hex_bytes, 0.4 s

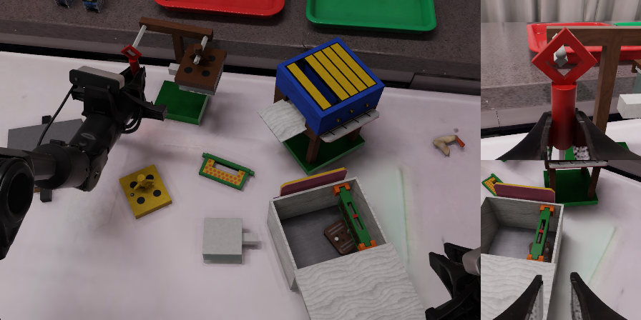R 248 558 197, -34 60 72, 90 0 43, 19. L -177 623 543, 27 13 95, 96 0 -27, 14. Camera 752, 0 86 51, 100 0 0

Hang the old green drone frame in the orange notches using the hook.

800800800800800800CBE8007FC81E800800800FFF
